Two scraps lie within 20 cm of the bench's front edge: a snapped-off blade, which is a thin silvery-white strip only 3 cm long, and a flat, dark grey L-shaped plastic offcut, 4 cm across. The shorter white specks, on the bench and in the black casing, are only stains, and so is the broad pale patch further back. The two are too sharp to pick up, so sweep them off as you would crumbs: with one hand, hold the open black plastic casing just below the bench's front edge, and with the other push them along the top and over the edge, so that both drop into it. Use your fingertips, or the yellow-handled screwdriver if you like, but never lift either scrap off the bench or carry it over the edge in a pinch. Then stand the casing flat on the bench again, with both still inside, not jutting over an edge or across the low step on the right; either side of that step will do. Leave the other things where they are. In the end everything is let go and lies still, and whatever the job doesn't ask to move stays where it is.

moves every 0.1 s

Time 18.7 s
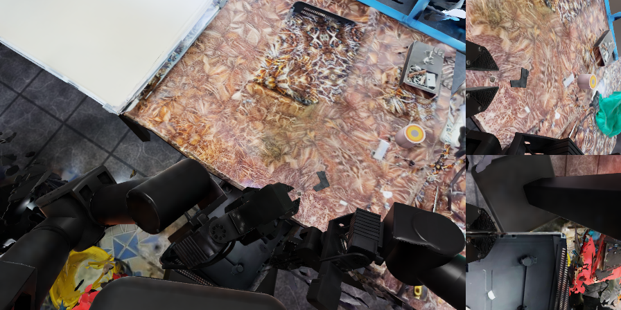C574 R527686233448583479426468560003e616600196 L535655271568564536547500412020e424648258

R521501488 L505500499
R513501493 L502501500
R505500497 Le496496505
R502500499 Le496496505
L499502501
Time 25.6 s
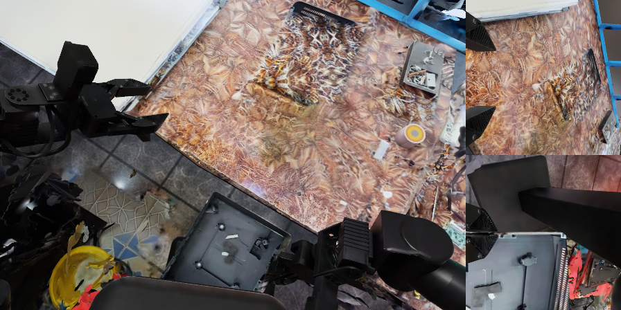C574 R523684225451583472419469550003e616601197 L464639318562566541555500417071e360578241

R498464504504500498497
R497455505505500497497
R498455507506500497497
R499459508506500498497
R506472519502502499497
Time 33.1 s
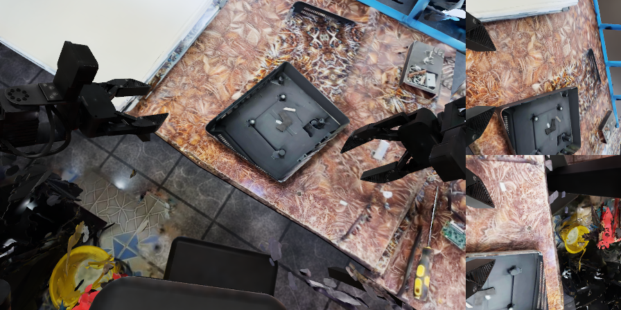C574 R563645285445583488438469573065e614598214 L464639318562566541555500417071e360578241

R498498500
R498497500
R498497500
R498498500
R498498500
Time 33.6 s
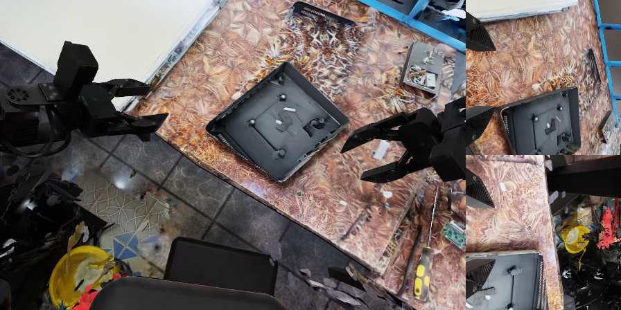C574 R563645285445583488438469572065e614598214 L464639318562566541555500417071e360578241

done
